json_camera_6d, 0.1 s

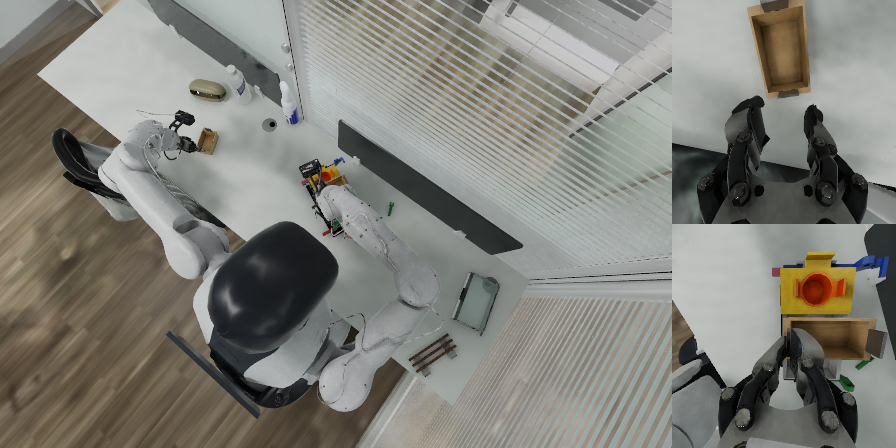R -51 -119 1111, -24 -24 94, 88 -46 11, 3. L -604 -328 1315, 12 -10 99, 93 37 -8, 42. Camera 1312, 1 -22 -98
{"right": {"position": [-0.051, -0.119, 1.111], "rotation": [-0.402, -0.856, -0.325, 0.883, -0.456, 0.108], "gripper": 0.003}, "left": {"position": [-0.604, -0.328, 1.315], "rotation": [0.353, -0.925, -0.141, 0.928, 0.365, -0.076], "gripper": 0.042}}

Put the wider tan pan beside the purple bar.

{"right": {"position": [-0.052, -0.118, 1.117], "rotation": [-0.405, -0.853, -0.331, 0.881, -0.461, 0.110], "gripper": 0.000}, "left": {"position": [-0.604, -0.328, 1.315], "rotation": [0.353, -0.925, -0.140, 0.928, 0.366, -0.076], "gripper": 0.044}}
